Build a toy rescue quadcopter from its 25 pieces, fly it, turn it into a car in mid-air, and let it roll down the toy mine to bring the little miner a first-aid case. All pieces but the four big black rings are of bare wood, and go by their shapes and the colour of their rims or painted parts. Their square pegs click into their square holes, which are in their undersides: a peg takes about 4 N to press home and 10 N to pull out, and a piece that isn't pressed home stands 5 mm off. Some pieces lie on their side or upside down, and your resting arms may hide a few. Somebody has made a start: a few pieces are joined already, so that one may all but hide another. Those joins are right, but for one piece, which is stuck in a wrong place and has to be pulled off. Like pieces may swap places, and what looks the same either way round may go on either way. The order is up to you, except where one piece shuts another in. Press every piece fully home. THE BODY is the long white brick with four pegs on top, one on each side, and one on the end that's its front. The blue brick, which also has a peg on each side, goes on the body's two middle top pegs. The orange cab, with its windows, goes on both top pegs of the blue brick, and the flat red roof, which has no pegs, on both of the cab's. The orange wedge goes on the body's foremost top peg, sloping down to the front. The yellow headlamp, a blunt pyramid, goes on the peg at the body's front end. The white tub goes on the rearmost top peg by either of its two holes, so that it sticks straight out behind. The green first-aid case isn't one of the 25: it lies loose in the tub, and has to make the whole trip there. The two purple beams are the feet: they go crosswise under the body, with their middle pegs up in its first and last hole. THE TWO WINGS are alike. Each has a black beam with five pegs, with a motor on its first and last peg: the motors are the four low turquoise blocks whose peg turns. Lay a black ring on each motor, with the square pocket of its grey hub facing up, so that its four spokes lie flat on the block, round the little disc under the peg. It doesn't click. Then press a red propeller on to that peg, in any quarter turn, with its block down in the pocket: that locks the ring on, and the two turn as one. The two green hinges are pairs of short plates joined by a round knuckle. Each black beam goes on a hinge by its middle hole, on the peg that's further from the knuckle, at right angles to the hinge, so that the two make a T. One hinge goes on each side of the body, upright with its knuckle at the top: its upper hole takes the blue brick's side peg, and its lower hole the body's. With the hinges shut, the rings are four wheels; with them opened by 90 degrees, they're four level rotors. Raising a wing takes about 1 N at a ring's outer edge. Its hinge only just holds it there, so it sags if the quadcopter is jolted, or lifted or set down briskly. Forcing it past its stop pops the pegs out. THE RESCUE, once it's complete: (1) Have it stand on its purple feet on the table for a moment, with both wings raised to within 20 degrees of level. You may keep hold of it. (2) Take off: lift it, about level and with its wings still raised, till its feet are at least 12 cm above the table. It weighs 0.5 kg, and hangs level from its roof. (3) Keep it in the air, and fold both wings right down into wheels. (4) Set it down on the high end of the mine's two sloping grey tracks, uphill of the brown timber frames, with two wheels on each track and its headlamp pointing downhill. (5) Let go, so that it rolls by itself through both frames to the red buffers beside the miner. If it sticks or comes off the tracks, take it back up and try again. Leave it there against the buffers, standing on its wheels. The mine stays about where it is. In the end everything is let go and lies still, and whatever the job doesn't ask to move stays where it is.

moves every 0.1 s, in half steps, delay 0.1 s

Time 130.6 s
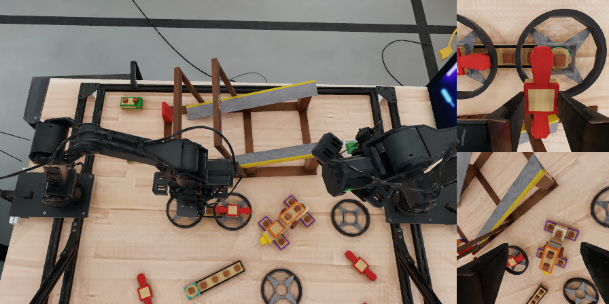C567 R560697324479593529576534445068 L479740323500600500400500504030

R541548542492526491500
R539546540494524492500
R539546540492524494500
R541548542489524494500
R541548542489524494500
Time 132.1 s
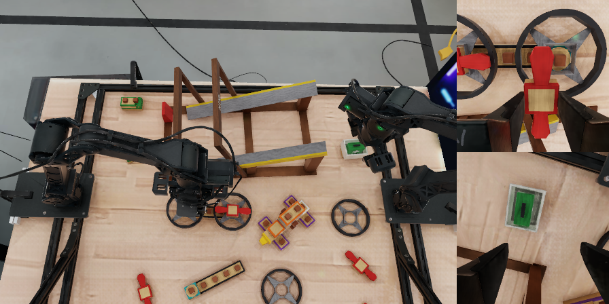C567 R591732356502600507524506403068 L479740323500600500400500504031

R517522517496510502500
R516522518496510502500
R520524519494512501500
R516518516496510502500
R511514512496508502500
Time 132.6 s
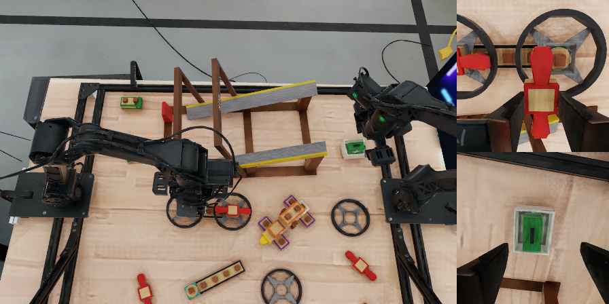C567 R595737360501600503514503401068 L479740323500600500400500504031

R508512509497506500500
R508510506
R506508505499504502500
R506508505
R506508505497504500500
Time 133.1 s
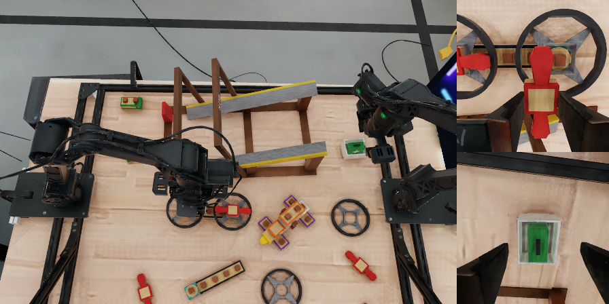C567 R597739362500600501510501401068 L479740323500600500400500504031

R505508507
R505508504
R502504501
hold
hold
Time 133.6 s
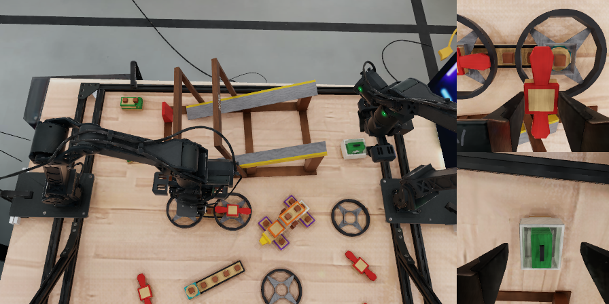C567 R598741363500600500509500400068 L479740323500600500400500504031

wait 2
L490506490
L483512480
L479514478
L489508488
L492506491
L490506490
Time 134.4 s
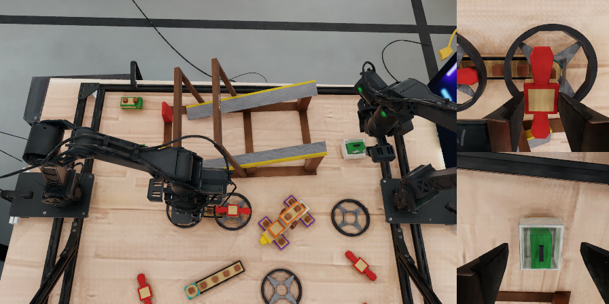C567 R598741363500600500509500400068 L475742319500600500400500504031

L489506488
L492504491
L495504491
L494504492
L495504493498498499490
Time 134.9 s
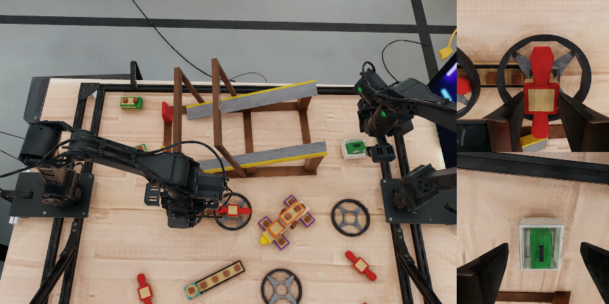C567 R598741363500600500509500400068 L473744317500600500400500504031

L495502493
L497502495
L498502496
hold
hold
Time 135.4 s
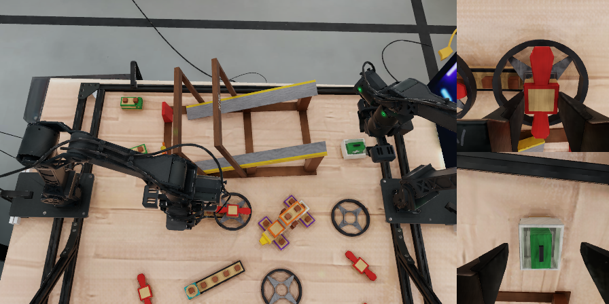C567 R598741363500600500509500400068 L472744316500600500400500503031

hold
L500504500
L500506500
L498510499
L499510502
L499510502502500501490
L500510500
L500508500
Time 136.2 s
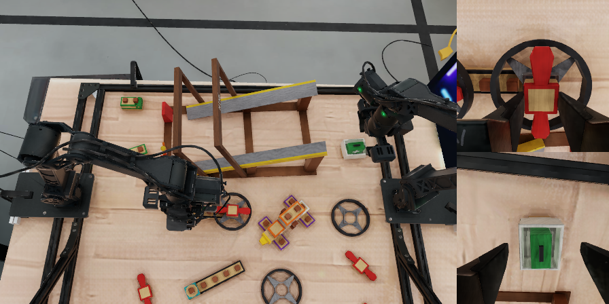C567 R598741363500600500509500400068 L472746316500600500400500503031

L499504502
hold
hold
L497508500
L497512500
L497512500
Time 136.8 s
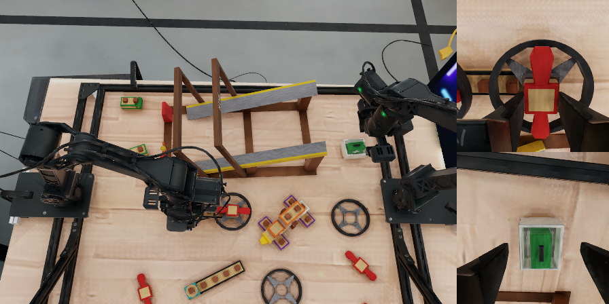C567 R598741363500600500509500400068 L472747316501600500400501503031

L497510500
L496506502
L496506502
L500498500
L503492500
L504492498
L503496500
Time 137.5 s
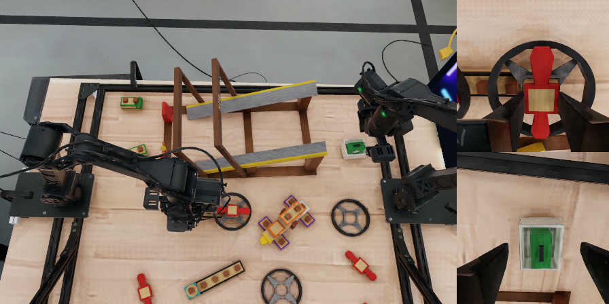C567 R598741363500600500509500400068 L472747316500600500400500503031

hold
hold
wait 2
R499516502 L500500500500502500516
R500532500500502500500 L500500500500502500516
R499540502 L498494499500500500513
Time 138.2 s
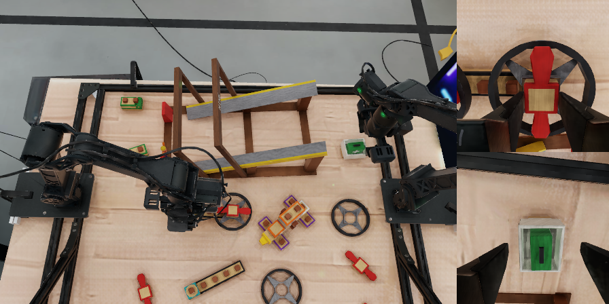C567 R597744363500600500509500400068 L473747316500600500400500503043

R500542500 L498484499
R500542500 L500464500
R500542500 L500446500
R500524500 L500462503
R500508500 L502486501
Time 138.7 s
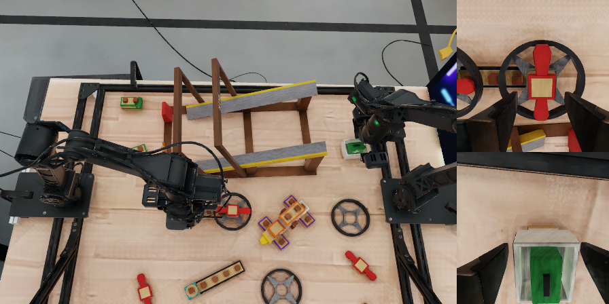C567 R597753363499600501509501400068 L472739316499600501400499503045

R499500502500502500466
R502500501500502500466
R500498500500500500477
R499498502500500500483
R499500502500500500483
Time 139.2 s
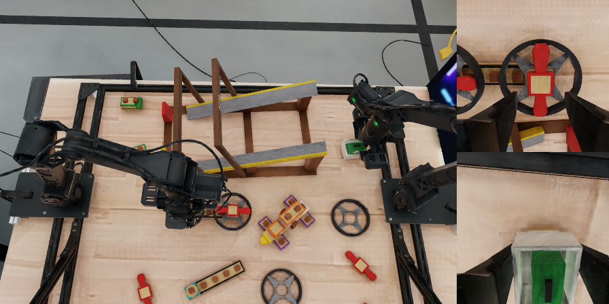C567 R598753363500600500508500400052 L473739316500600500400500503045

R500500500500500500483
R498476499
R500450497
R487436487502494504490
R478438474503490505490
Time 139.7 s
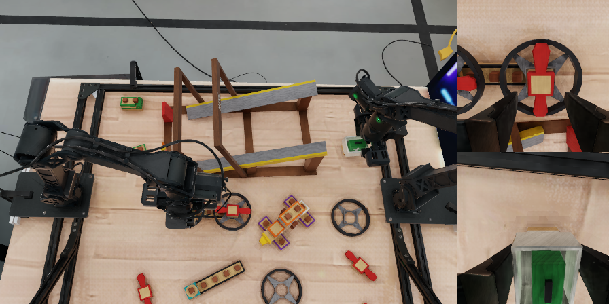C567 R597747362499600500509500400052 L473739316500600500400500503045

R470442473505488507490
R473442470503488505490
R470438470502488507490
R470436470503488505490
R469438469503488505490
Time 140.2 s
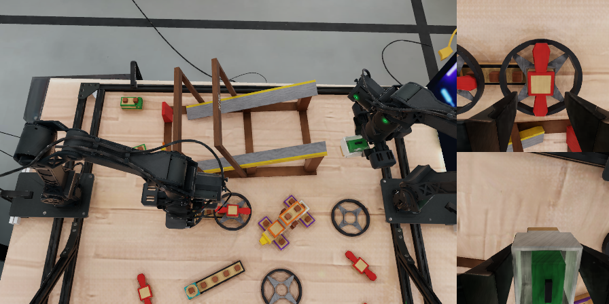C567 R590732356494600503519504402052 L473739316500600500400500503045

R469438469505488507490
R470438470505488507490
R470440470503488505490
R469440469503486505490
R470444470503488505490
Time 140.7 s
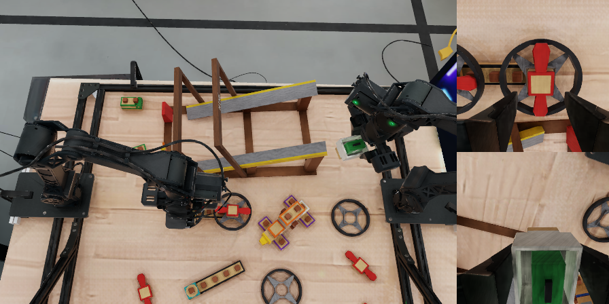C567 R581715347488599506530509405052 L473739316500600500400500503045

R461462463502484504490
R453478453502482501490
R469490469501488498490
R472512471498488496490
R464534465498484493490
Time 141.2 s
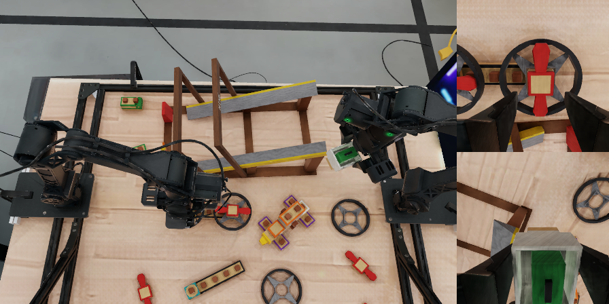C567 R573710339487599505541510409052 L473739316500600500400500503045

R461536460498484493490
R464538462499486492490
R464544462498484490490
R464546462498484490490
R476530475497490495490
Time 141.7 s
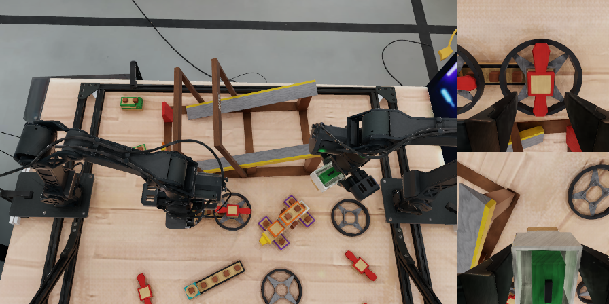C567 R564721329494600502555506416052 L473739316500600500400500503045

R483524480498492496490
R481524482498492496490
R483524480499492494490
R484518484499494494490
R486514489500496497490
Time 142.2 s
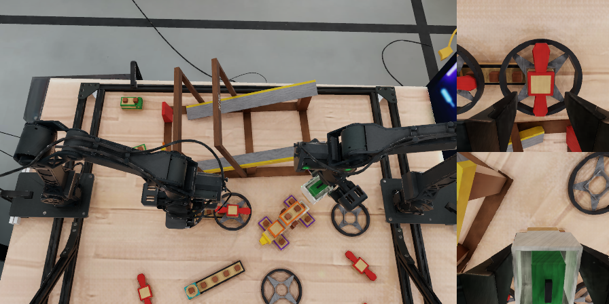C567 R559726324498600501560502420052 L473739316500600500400500503045

R489512491498496499490
R492508494
R495508493500498497490
R495508493
R495506493500498497490
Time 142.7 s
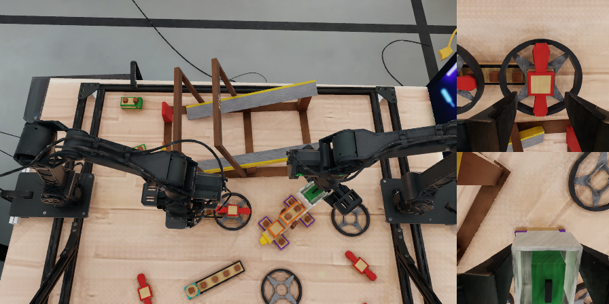C567 R558729322499600500562501421052 L473739316500600500400500503045

R495506493
R494506495500496500490
R497504497
hold
hold
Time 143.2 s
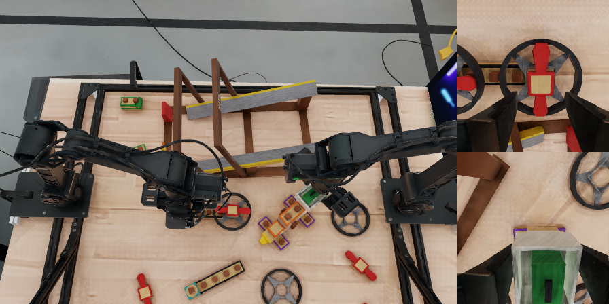C567 R557730322500600500563500422052 L473739316500600500400500503045

hold
R500512500
R500522500
R500524500
R498518499
R498514499
